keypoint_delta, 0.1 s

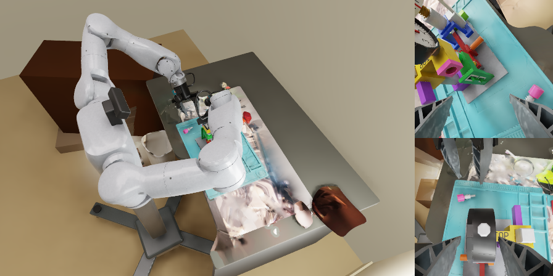R 4 896 728, -21 87 45, 88 -3 47, 39. L -71 962 829, 40 80 -44, -87 48 8, 62. Camera 1118, 0 82 57, 100 0 0

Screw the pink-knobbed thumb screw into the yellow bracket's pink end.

R489478470475497504537483534 L488505493525490494504503520
